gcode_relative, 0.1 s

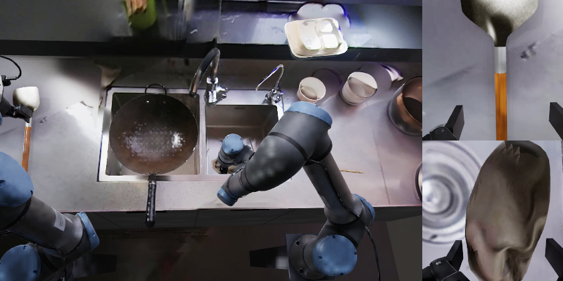R 401 -178 12, 0 0 -100, -99 16 0, 87. L 490 602 313, 1 0 -100, 9 -100 0, 88. Camera 0 0 1396, 36 -9 -93, -4 -100 8

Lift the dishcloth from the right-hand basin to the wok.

T1 G91 G1 X0.1 Y-0.3 Z-0.3 A0.0 B0.0 C0.0 S87.1
